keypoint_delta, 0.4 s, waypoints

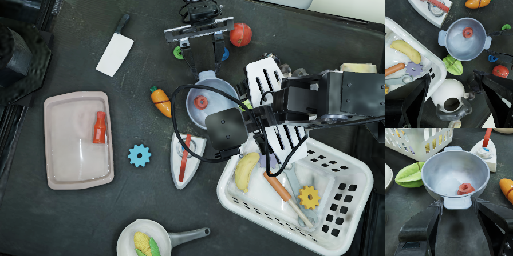R 39 700 242, 20 36 -91, -98 0 -21, 39. L 106 542 106, -25 96 8, -34 -17 92, 59. Camera 753, 1 99 16, 100 -1 0

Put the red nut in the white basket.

R500500500494500499506500501 L465579532529501521454491502
